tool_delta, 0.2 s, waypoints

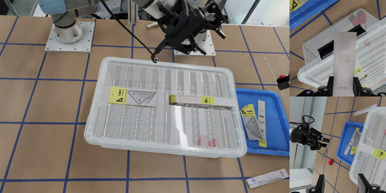R 203 356 372, 81 59 -2, -58 78 -23, 56. L 509 516 359, -69 73 1, -43 -40 -81, 34. Camera 830, 5 87 49, 100 -6 0

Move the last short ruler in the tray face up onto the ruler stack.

R492481521506497561501 L382554525485465449489
